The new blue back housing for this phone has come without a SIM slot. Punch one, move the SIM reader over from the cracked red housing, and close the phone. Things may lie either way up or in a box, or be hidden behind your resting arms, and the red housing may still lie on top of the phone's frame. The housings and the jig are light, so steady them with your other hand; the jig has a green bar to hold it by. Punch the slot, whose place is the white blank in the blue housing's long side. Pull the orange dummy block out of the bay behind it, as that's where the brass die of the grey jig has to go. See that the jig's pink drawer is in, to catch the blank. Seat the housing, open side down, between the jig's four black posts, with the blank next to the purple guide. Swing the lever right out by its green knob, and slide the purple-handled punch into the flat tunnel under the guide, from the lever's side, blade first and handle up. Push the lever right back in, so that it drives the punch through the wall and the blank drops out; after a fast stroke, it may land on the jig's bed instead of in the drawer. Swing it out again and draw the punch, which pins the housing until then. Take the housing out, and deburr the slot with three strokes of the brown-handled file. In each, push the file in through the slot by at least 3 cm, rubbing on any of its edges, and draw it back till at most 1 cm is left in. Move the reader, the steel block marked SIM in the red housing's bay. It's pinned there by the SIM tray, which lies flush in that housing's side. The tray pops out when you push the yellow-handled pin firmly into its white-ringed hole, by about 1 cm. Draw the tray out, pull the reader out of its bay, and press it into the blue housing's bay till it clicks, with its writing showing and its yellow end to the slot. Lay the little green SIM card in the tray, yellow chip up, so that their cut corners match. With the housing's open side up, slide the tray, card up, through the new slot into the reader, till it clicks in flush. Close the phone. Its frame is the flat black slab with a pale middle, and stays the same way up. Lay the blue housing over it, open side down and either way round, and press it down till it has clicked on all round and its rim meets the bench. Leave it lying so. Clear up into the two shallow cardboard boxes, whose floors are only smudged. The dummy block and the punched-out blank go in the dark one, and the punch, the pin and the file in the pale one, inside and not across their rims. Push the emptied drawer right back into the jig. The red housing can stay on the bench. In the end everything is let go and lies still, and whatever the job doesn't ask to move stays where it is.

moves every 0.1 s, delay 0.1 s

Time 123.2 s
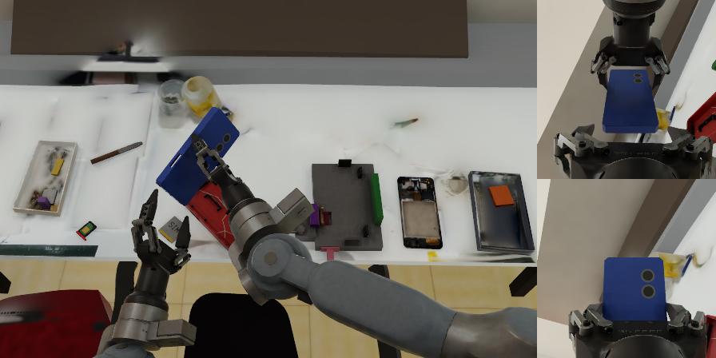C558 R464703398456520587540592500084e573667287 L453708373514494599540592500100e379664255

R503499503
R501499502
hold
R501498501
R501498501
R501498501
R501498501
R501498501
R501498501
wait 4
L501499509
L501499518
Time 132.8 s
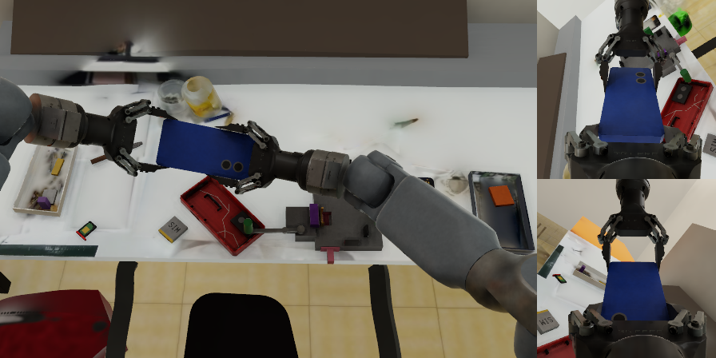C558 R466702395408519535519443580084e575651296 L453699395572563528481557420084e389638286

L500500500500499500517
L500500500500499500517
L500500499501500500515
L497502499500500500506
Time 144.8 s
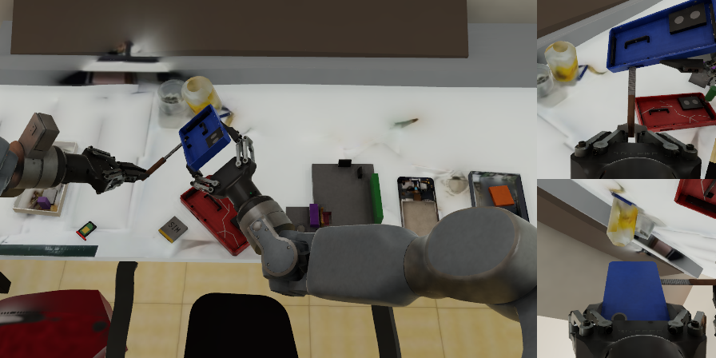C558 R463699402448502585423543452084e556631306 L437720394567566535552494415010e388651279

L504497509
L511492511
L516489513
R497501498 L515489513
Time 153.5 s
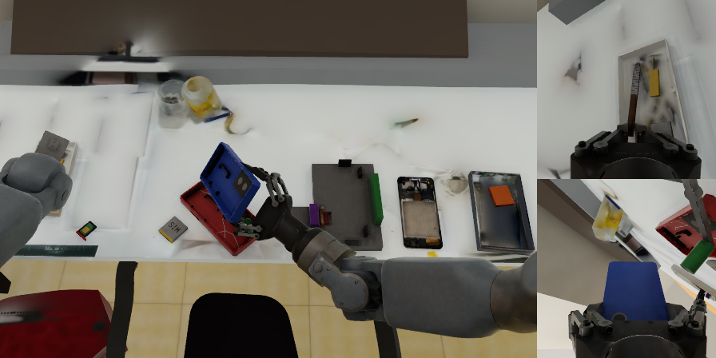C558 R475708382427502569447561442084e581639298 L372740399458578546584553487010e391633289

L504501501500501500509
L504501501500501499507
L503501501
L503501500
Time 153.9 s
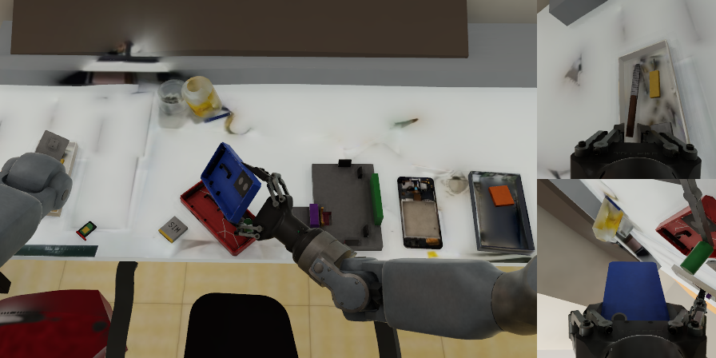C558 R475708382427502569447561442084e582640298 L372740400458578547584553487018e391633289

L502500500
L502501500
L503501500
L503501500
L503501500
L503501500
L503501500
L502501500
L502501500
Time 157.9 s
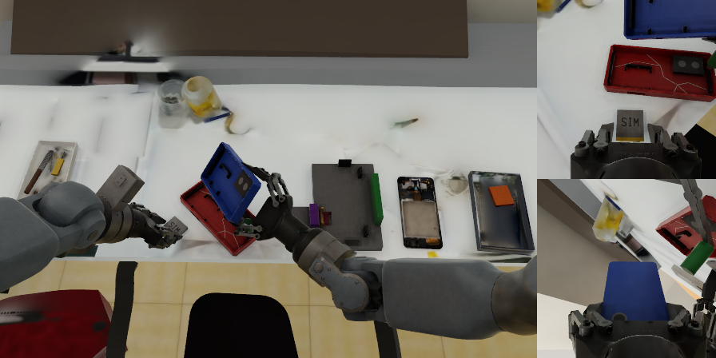C558 R475708382427502569447561442084e582640298 L448742375534587537573501432048e385621285

L501500501500500499460
L501500500499500499460
L500500500499500500462
L500500500500500500463
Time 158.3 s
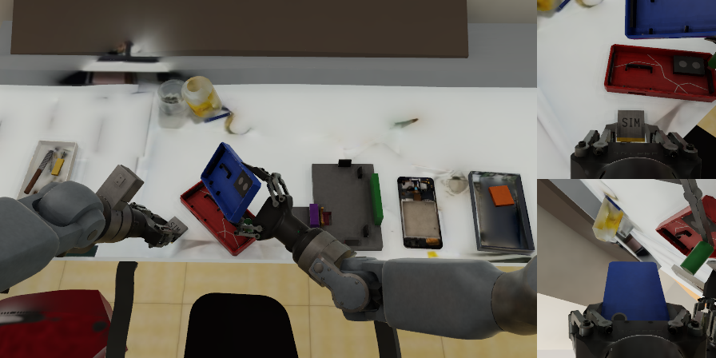C558 R475708382427502569447561442084e582640298 L448742375534587537573500432038e385621286

L500500500500500500463
L500500500500500500463
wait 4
L500487500
L500475500
L505459506501501494490
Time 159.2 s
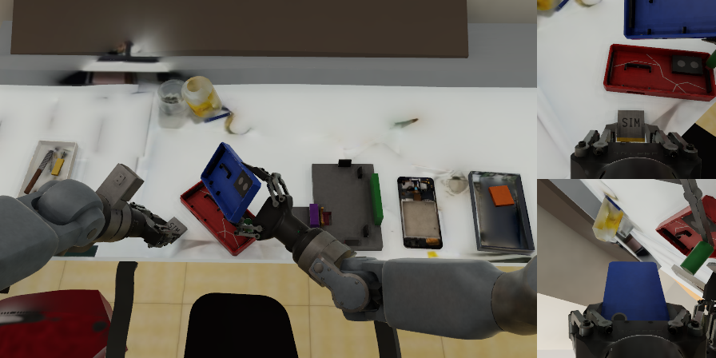C558 R475708382427502569447561442084e582640298 L448739375534587536573500432038e384620285

L511452508501502488490
L514444513502503480490
L517439515503504475490
L517458520504505470490
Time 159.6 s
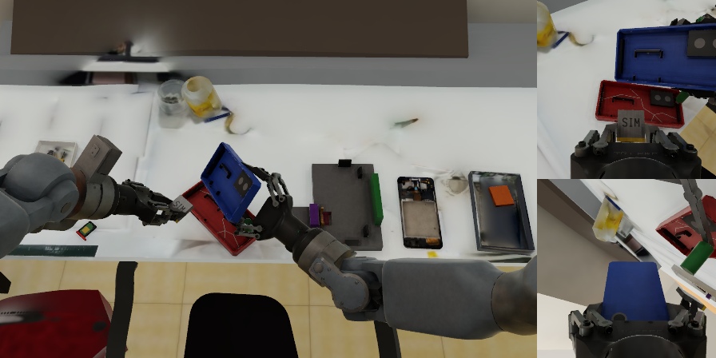C558 R475708382427502569447561442084e582640298 L454720377553577534568484428038e381617281

L521477523505506466490
L517500520504505470490e522555517
L514503521505504473490e533561519
L510503519504503480490
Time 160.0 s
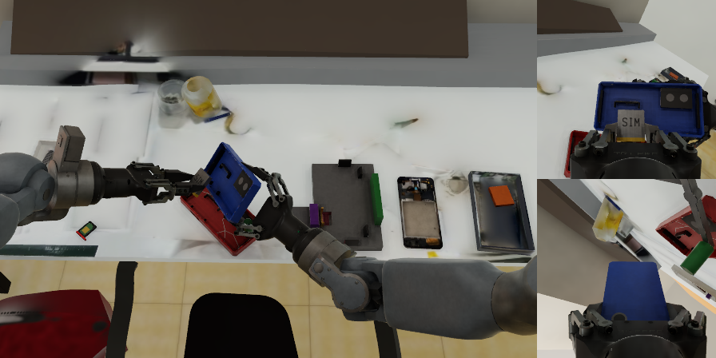C558 R475708382427502569447561442084e582640298 L465710383585543530547461421038e385630284

L504505515503501487490
L498500511502499494490
L497502505
L498499502
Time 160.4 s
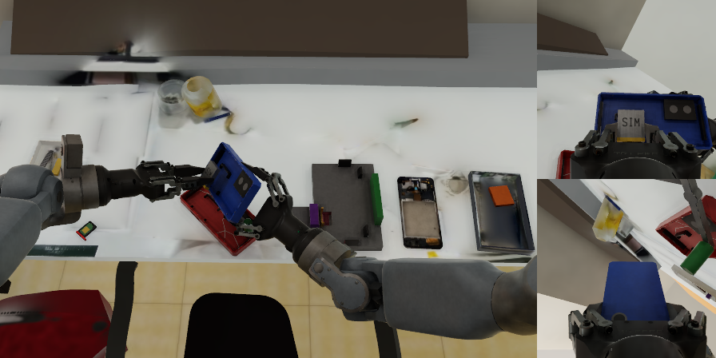C558 R475708382427502569447561442084e582640298 L468711387592527529539456419038e395643289

L499498501
L500498501
L500498501
L500498501
L500498501
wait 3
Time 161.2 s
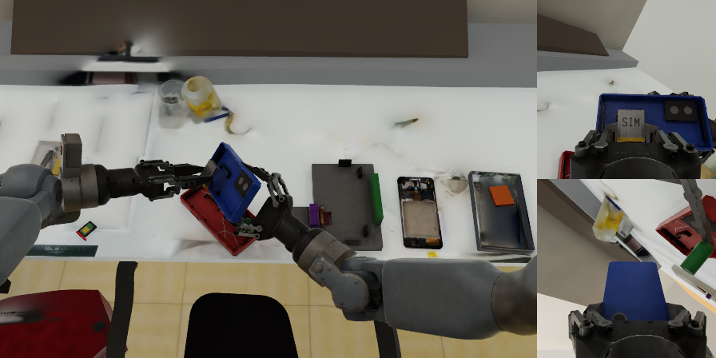C558 R475708382427502569447561442084e582640298 L468711388592527529539456419038e395643289

hold
L503504500
L507509499501501499490
L509510499
L507509498
L502503500
L502502500
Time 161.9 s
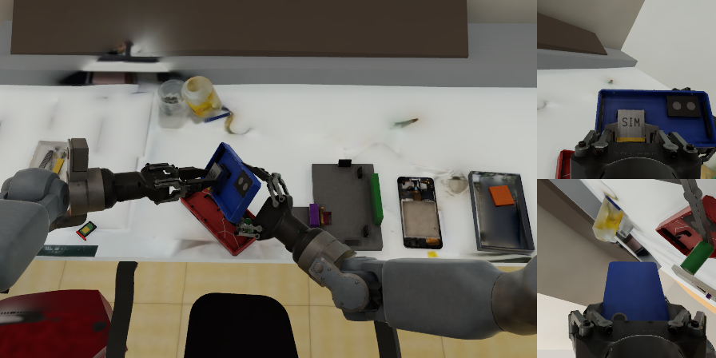C558 R475708382427502569447561442084e582640298 L470713387592526529538457418038e398645290

L502501500
L502501499
L502501499
L502501499
hold
hold
L501501499
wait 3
L502501500
L503502500
L504503500
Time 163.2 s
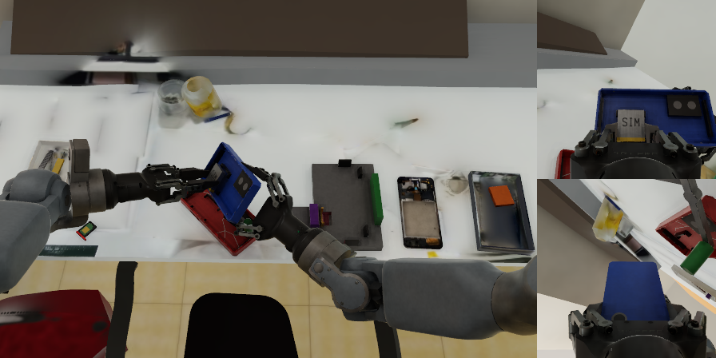C558 R475708382427502569447561442084e582640298 L470714387592526529538457418038e398645290

L503504500
L503504500
L503504500
L504505500
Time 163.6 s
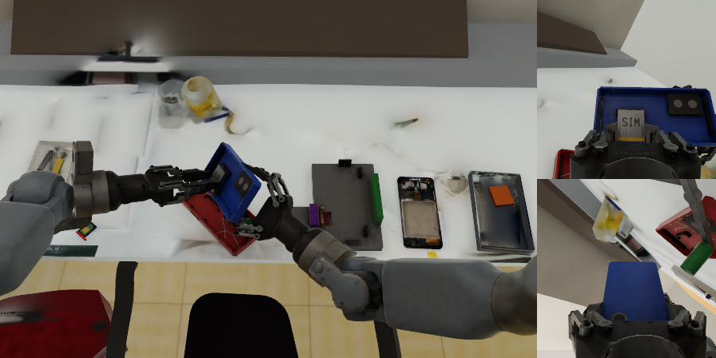C558 R475708383428502569447561442084e582640298 L472715387592526529538457418038e399646290

L504505499
R498498499 L503504498
R498498499 L503504498
R498498499 L502504498
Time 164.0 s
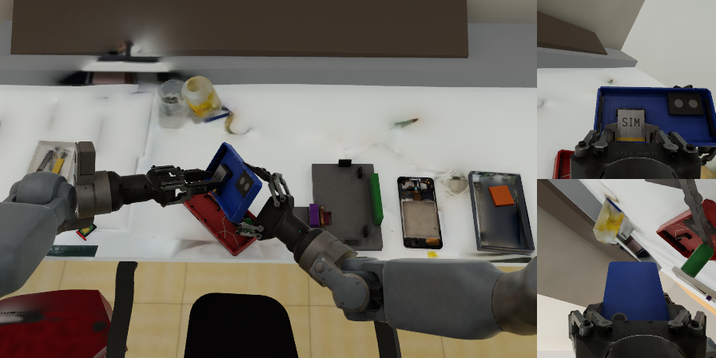C558 R476708383428503569447561442084e582640297 L472715388592526529538457418038e399647290

R498498499 L502503498
R499499500 L501502499
L501502499
L501502499
L501502499
R499499500 L501502499
R499499500 L501502499
L501502499
L501502499
R498499499 L501502499
R498499499 L501501499
R499499499
L499499499
R499499500 L497498499
R498499500 L498498499500500500514
R499499500 L498498500500500500509
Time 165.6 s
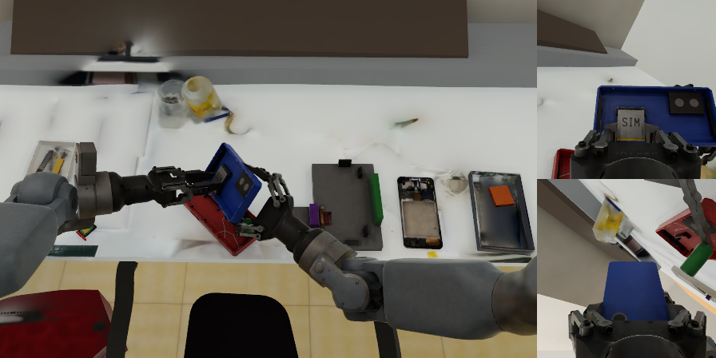C558 R475708383428502569447561442084e582640297 L472716387592526529538457418038e399647290

L499498500500500500508
L499497500
L499497500
L499498500
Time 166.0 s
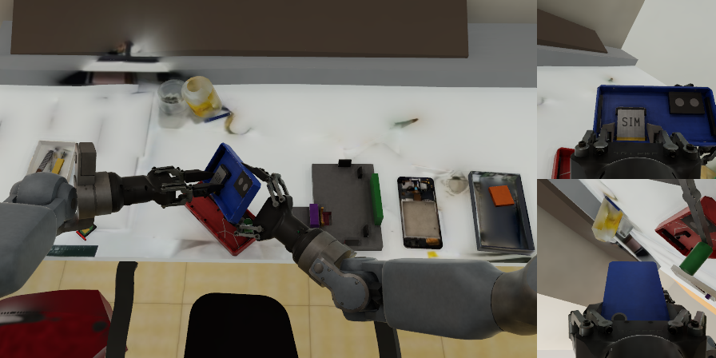C558 R475708382427502569447561442084e582640298 L472716387592526529538457418045e399646290

L499498501
L499498501
L499498501
L499498501
L499498501
L499498500
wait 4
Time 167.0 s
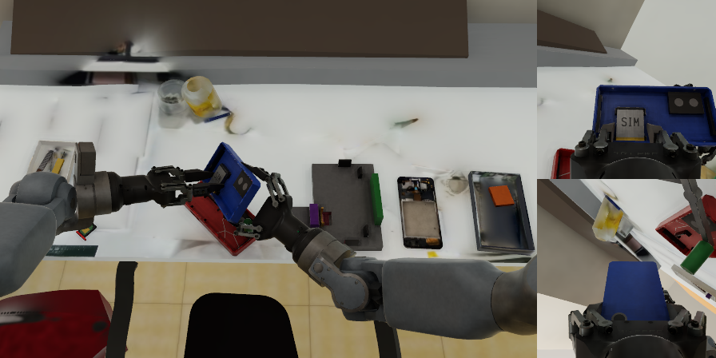C558 R475708382427502569447561442084e582640298 L472715387592526529538457418046e398646290

L489493500
L479486499
L465492496501498505500
Re506507495 L460502491502496509500
Re507509494 L453511485502495513490
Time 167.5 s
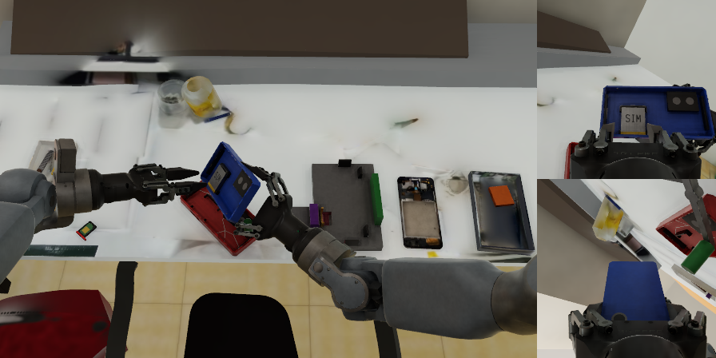C558 R475707383427502569447562442084e582640297 L462713386590530531542459419046e392642287

R502502500 L449514481502495515490
R501502499 L447515481502495515492e466484467
L447515481502495515500e470488466
R499491501498503508490 L448515482502494515500
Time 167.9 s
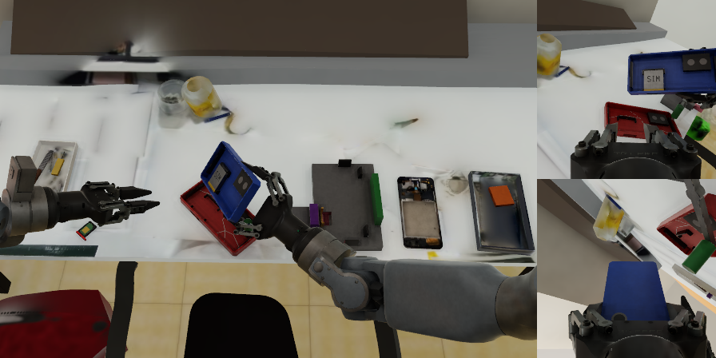C558 R475707383427502569447561442084e584643296 L439721379578549539556473421037e378633275

R498480502496506516490e505520490 L447515481502494516500
R496467502493508526490e504529486 L447515481502495516500
R496460503491510532490 L446516482502495515500
R496460504491510531490 L451515484502495514500e486497473
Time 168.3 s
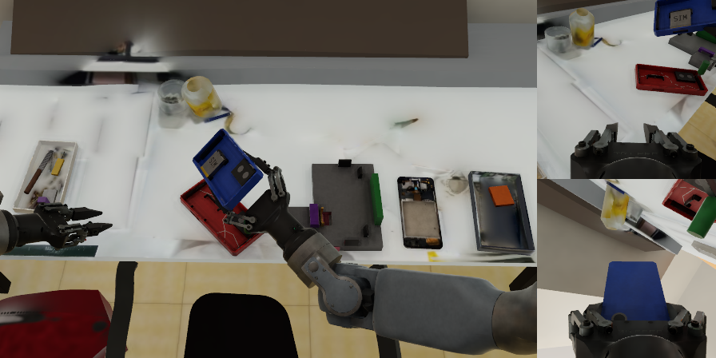C558 R475697384436487576427540445084e584650293 L416728372561564546566490426036e369628264

R493463502492509529490e491533486 L457513486502495513500e488499474
R494473501495507521490e493534483 L471508490502496508500
R497483500496505515490 L480506492501498505500
R500493500498502507490 L489503496
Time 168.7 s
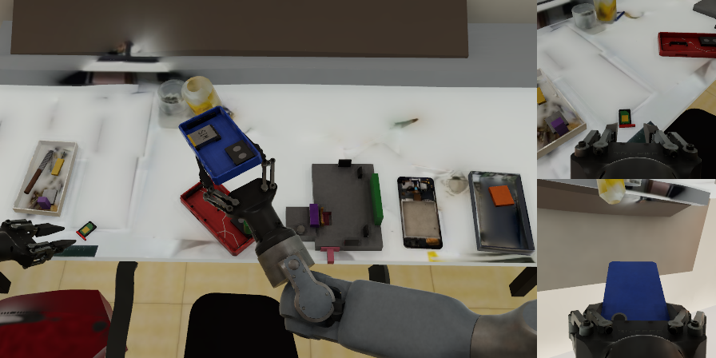C558 R473683386453474584412507453084e581660288 L400733368548571551571504430036e364627255

R498498499e500506496 L495501499
R499502499e501505496
R500502499
hold
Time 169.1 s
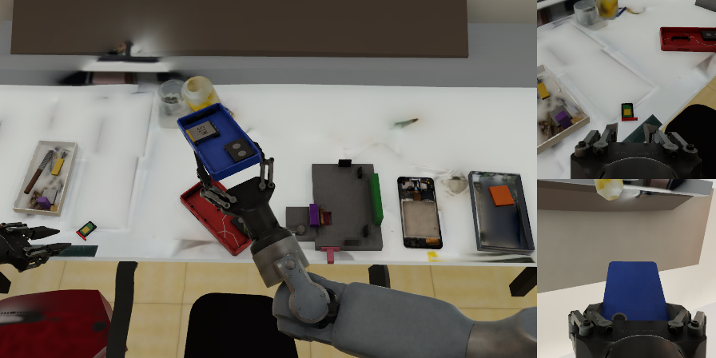C558 R473681386455473585411503454084e580663287 L399734367546572552571505430036e364627255

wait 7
L506509507499497499500
L512519513497495497500
L516520512497497497500
L509515510498498499500
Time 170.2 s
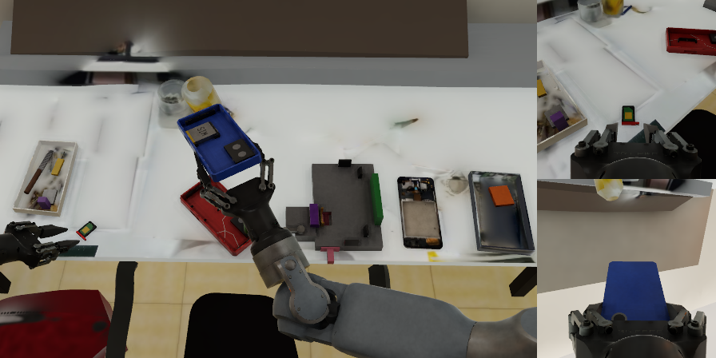C558 R473681386455473585411503454084e581663287 L402738370546572552574501433036e366629258

L502511507
L503508504
L501504501
L501502500
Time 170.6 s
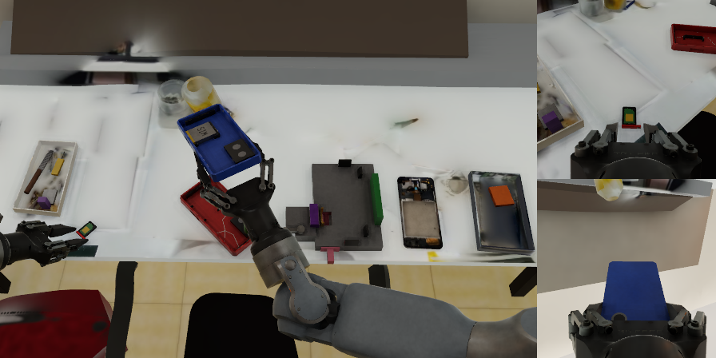C558 R473681386455473585411503454084e581663287 L403742373546572552575500434036e368631262

L502501500500500500464
L502501500500500500464
L502501500500500500474
L502501500500500500474
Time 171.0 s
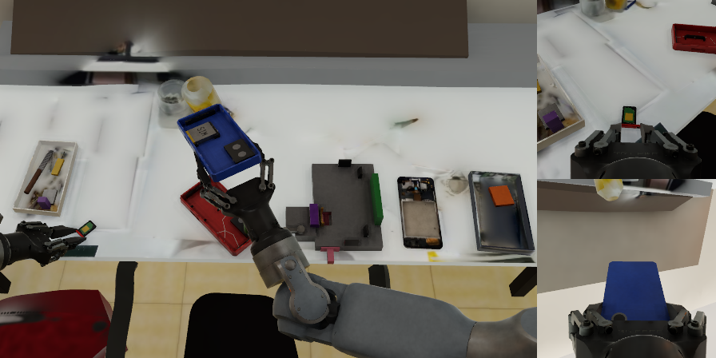C558 R473681386455473585411503454084e581663287 L403742373545572553576500434027e368632262

L502501499500501500474
L503501499
L502501499
L502501499
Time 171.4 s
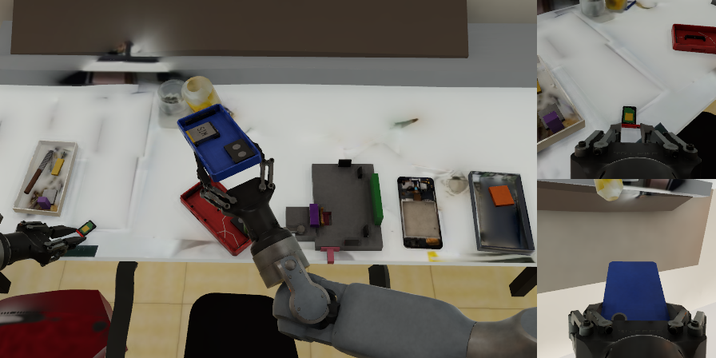C558 R473681386455473585411503454084e581663287 L403742373545572553575501434027e368631262

L502501499
L502501499
L502501499
L502501499
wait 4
L501487499
L502474498
L509460492500501498490
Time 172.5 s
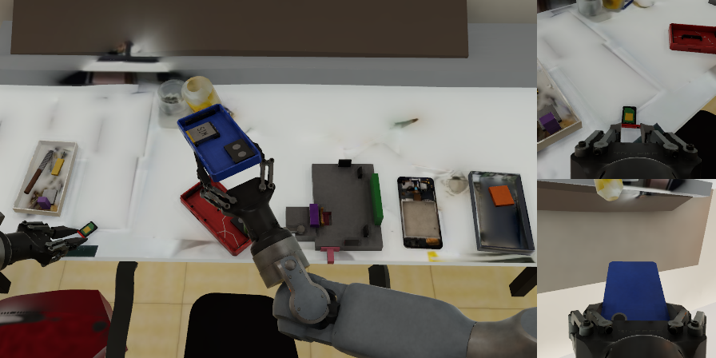C558 R473681386455473585411503454084e581663287 L404740372545573551575500434027e367630261

L518456485499503497490
L530450478499505496490
L536446475499506495490
L546446481497509494490
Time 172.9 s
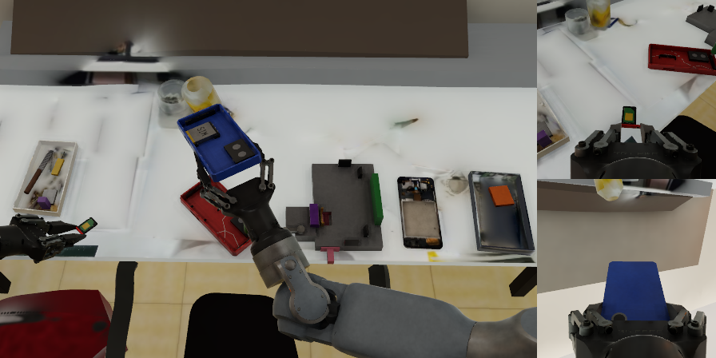C558 R473681386455473585411503454084e581663287 L411723364550573547572496431027e363623252

L552449489496510494490
L556452505496512493490e505502516
L557459513495513492490e512505532
L549463530495511493490
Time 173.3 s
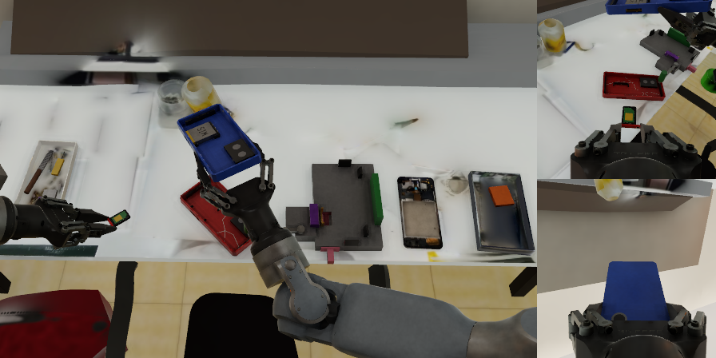C558 R473681386455473585411503454084e581663287 L432705360563571533559484421027e363620254

L538464540495509495490
L526464549497506496490
L517469549498504497490
L506478539498501499490
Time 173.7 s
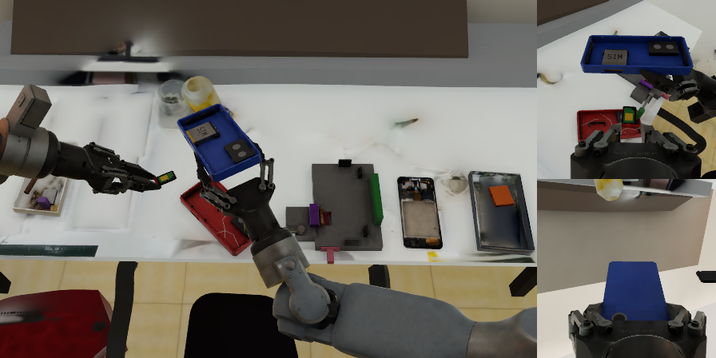C558 R473681386455473585411503454084e581663287 L450692373572567517545474415027e374620274

L503483530499500499490
L497492516
L497496508
L496498503
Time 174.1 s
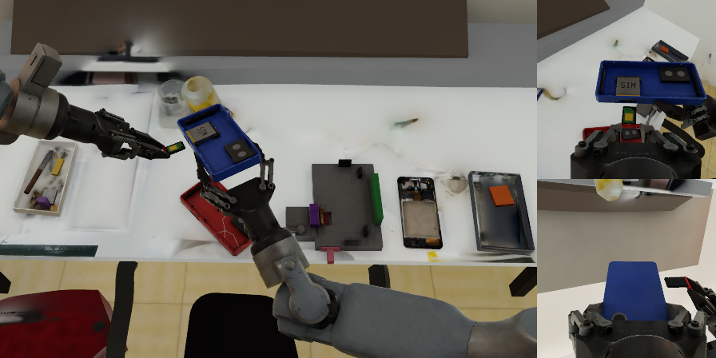C558 R473681386455473585411503454084e581663287 L452687382573567515544472415027e383619284

L498498501
L499498501
L499498501
L499498501
L499498501
L499498501
L499498501
L499498501
L499498501
L499498501
L499498501
hold
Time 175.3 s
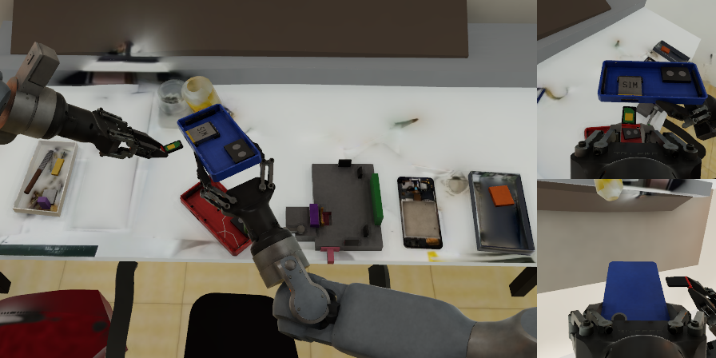C558 R473681386455473585411503454084e581663287 L452687383573567515544472415027e383619283

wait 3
L502500502499498501490
L504500503499497501490
L506499502
L505500502
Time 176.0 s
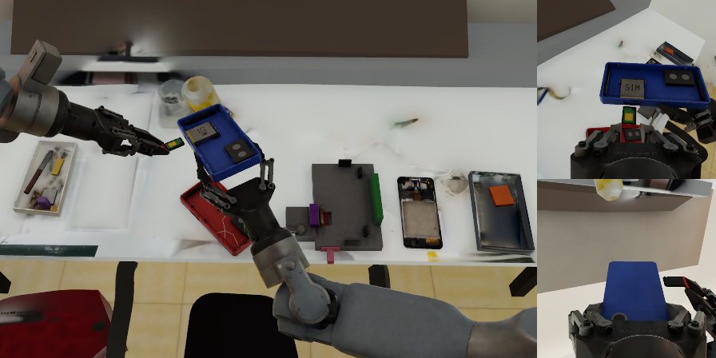C558 R473681386455473585411503454084e581663287 L452686384572568517546472416027e383619283

L505500502
L506500503
L506501503e504492504
L506501503e505491505
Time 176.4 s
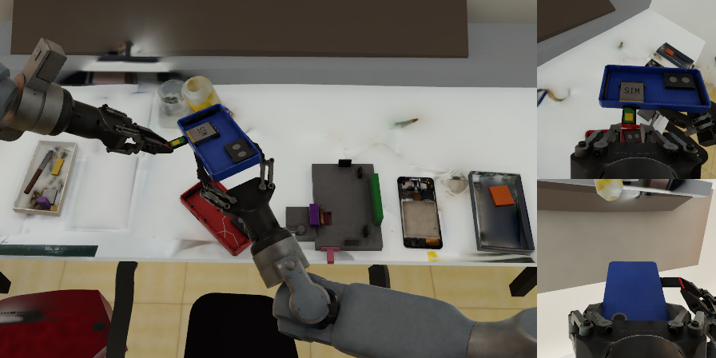C558 R473681386455473585411503454084e581663287 L454686385572567517546471416027e384618284

L504501502
L505501502
L504500502
L503500501
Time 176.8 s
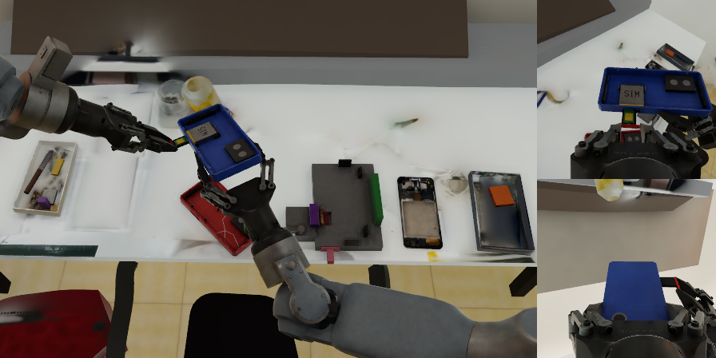C558 R473681386455473585411503454084e581663287 L455686385572568517547472416027e385616285

hold
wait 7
L504500502
L507501503499500501490
L509501504
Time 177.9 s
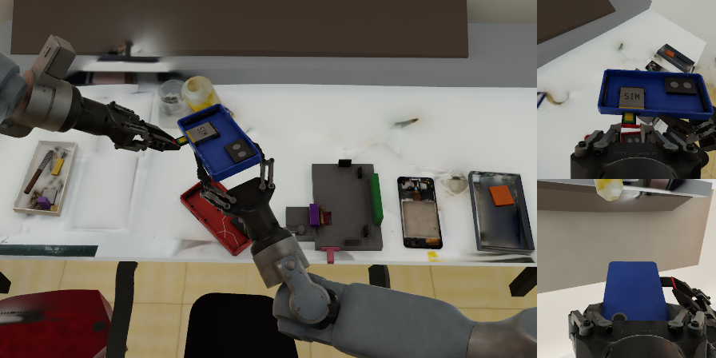C558 R473681386455473585411503454084e581663287 L457686386571568517547472416027e386616286

L508500504
L505500502
Le502495502
L500501500500500501514e501495501
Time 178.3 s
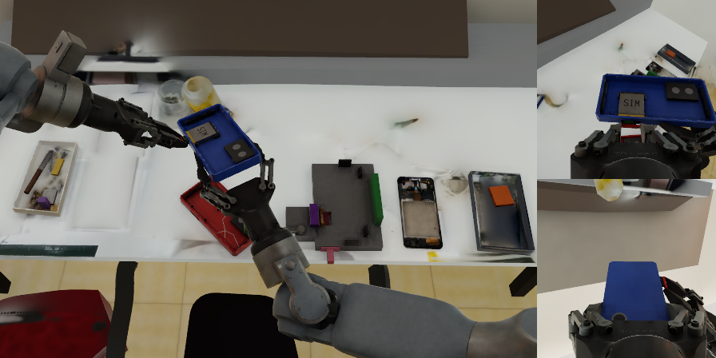C558 R473681386455473585411503454084e581663287 L459686387571568517547471417027e388616288

L500501500500501501506
hold
L498501500
L498501500
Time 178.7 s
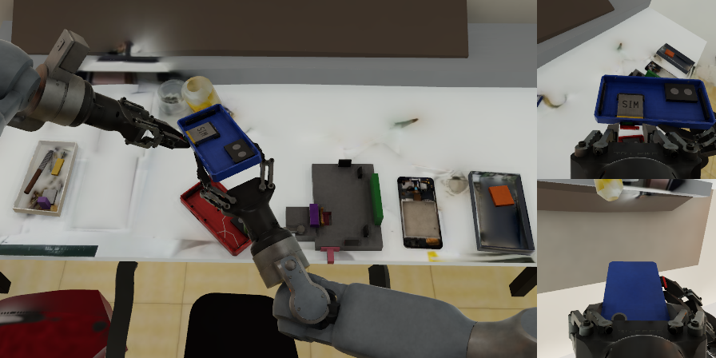C558 R473681386455473585411503454084e581663287 L460686387571569516546472416033e388615289

L498501500
L494502498501501499500
L489503496502503497500
L489505497501502498476
L492504500499500500476
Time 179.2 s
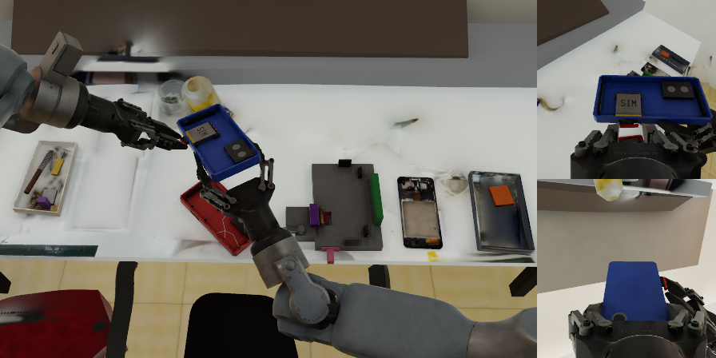C558 R473681386454473585412503453084e581663287 L459686386573567515543472414029e388616288

L497502500499500501483
hold
L498501500
L498501500
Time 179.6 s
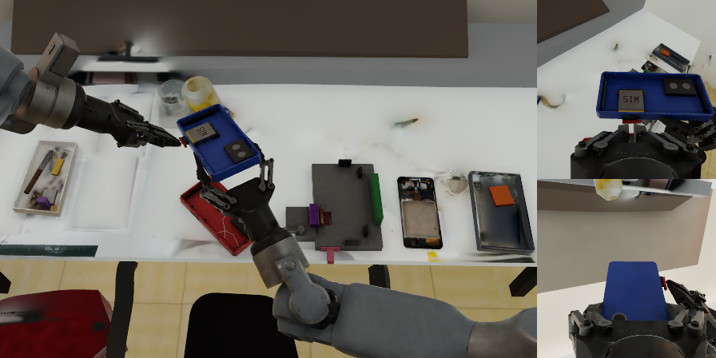C558 R473681386455473585412503453084e581663287 L458686386573567514543471414008e389616289

L498501500
L503501502
L507501504
L509501505
L507502505
L507502505
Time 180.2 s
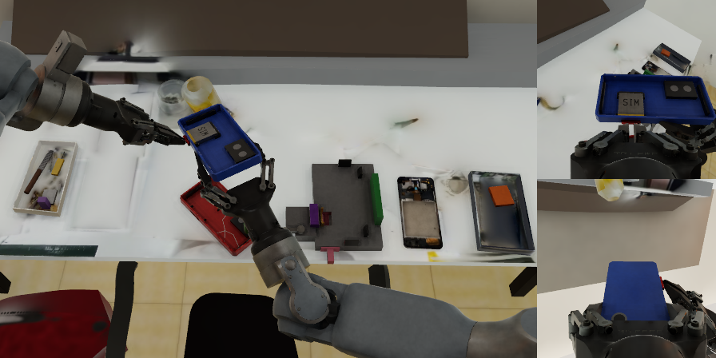C558 R473682386455473585411503454084e581663287 L460687388573567514543471414008e390616290

L508501505
L506500503
R498499498 L504499501
R497499498 L495497497
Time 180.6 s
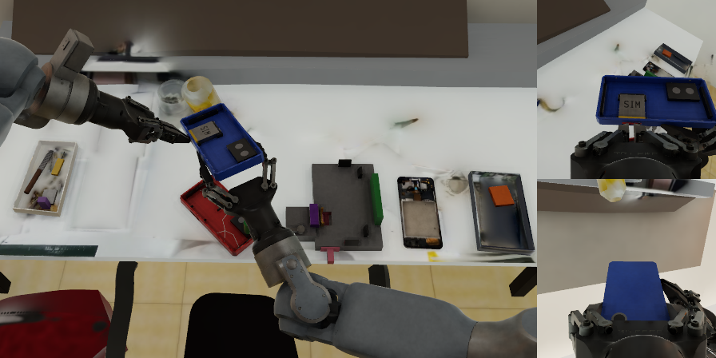C558 R474682387455473585411503454084e581663287 L461687389572568514544471415008e391616291

R497499498 L487495493
R498499499 L480490491501500499532
L478487492501500500532
R502501501 L487491496500500500524e494490495
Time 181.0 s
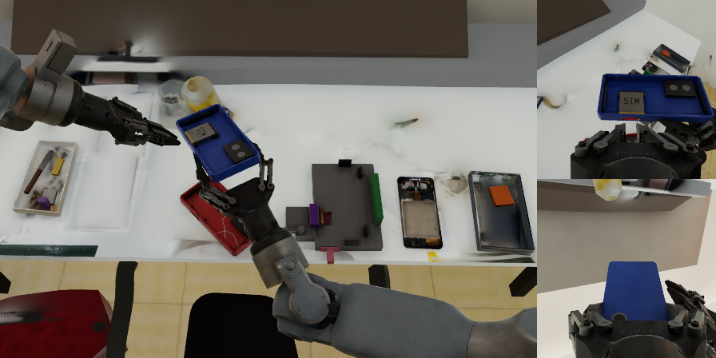C558 R472681386454473585412503453084e581663287 L456685386573567515543472415024e388615288

R502501501 L496496499500500500507e500493499
R502501501
hold
hold
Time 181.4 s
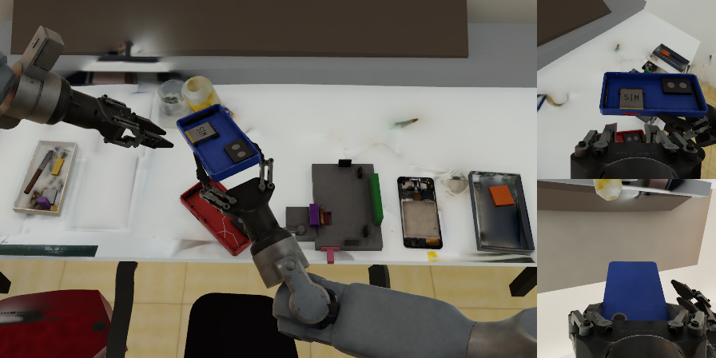C558 R473681386454473585412503453084e582663286 L454683386573567515544472415039e387613287

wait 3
R515505500492502503490
R531509500484504506490
R548511499476506509490e543502473
R555512497470507512490e548500467
R561512496468507514490
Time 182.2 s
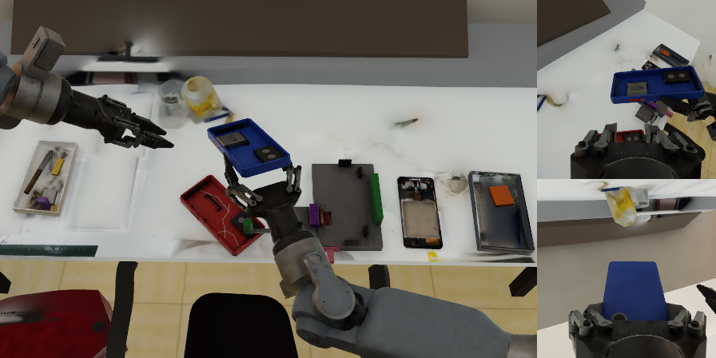C558 R488688387463494593409483463084e592662280 L454683386573567515543472414039e387613287

R559509495469507513490
R559508495471508517490
R558505496473509521490
R553506497478510525490 Le502494501
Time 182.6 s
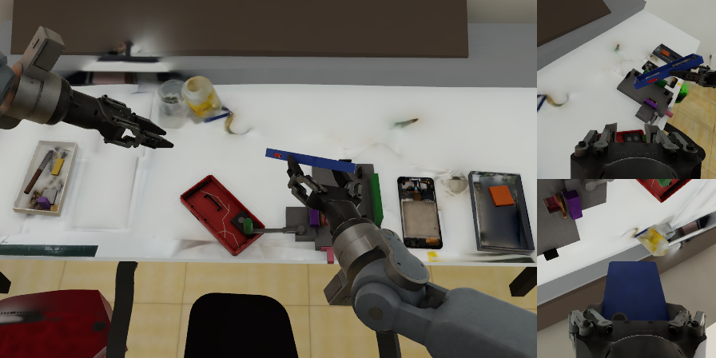C558 R514695385472529591414449490084e610656268 L454683386573567515543472414039e387613287

R549505498482512528490e522501466 Le502493501
R545508496484513529490e518505466
R545507496485514530490 L503500500
R544506497486514531490 L515509494502495501487
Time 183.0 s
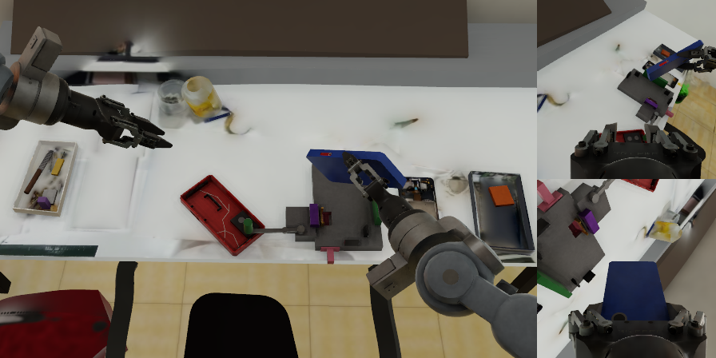C558 R534699383472542586443420521084e619655255 L453683386573567515544472415039e386612286

R546507498486515530490 L527518488504490502487
R546508497486515530490 L545528473504487502490
R545507497486514530490 L559534468506484502500
R546508498486514530490 L565539461506483503500
